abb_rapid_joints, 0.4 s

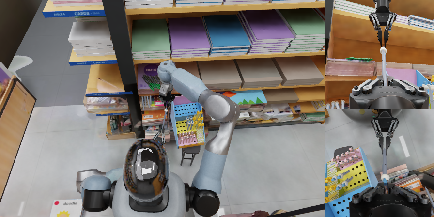R joints -111 -78 81 70 39 35 -77, 533 -53 287, -4 -1 -100, 24 97 -2, 9. L joints 36 -61 50 -105 -10 -17 -66, 460 -35 192, 93 -23 28, -24 -97 0, 9. Camera -141 -49 1286, 55 2 -83, 4 -100 0
T_ROB_R: MoveAbsJ [-111.3,-78.3,80.6,69.7,38.9,35.5,-77.0], vmax, fine, tool0;
T_ROB_R: g_MoveTo 8.8;
T_ROB_L: MoveAbsJ [36.4,-61.3,50.4,-105.5,-9.8,-16.7,-65.9], vmax, fine, tool0;
T_ROB_L: g_MoveTo 9.0;

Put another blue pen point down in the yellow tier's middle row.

T_ROB_R: MoveAbsJ [-110.1,-77.2,80.6,72.9,35.7,34.7,-73.9], vmax, fine, tool0;
T_ROB_R: g_MoveTo 0.0;
T_ROB_L: MoveAbsJ [36.5,-61.0,50.2,-105.8,-9.9,-16.8,-65.4], vmax, fine, tool0;
T_ROB_L: g_MoveTo 31.7;
